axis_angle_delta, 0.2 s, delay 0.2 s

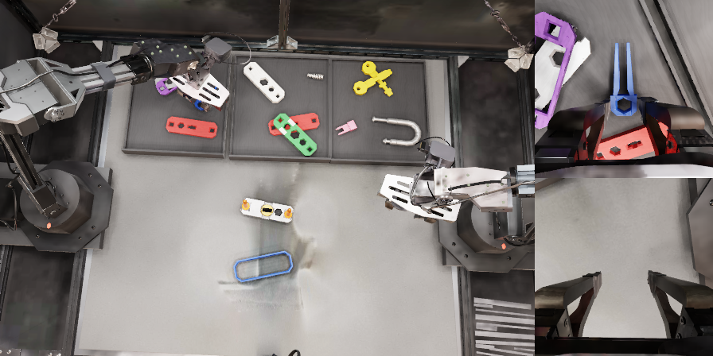R 12 -269 102, -1 0 -100, -32 -95 0, 49. L 261 187 24, 0 1 -100, -49 -87 0, 27. Camera -164 10 1061, 23 1 -97, 5 -100 0

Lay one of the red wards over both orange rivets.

right position: 0.0 0.0 0.0; rotation: 0.99 -0.05 0.11 0.1; gripper: 4.9
left position: 0.0 0.0 -0.4; rotation: 0.17 -0.24 -0.96 0.3; gripper: 0.0
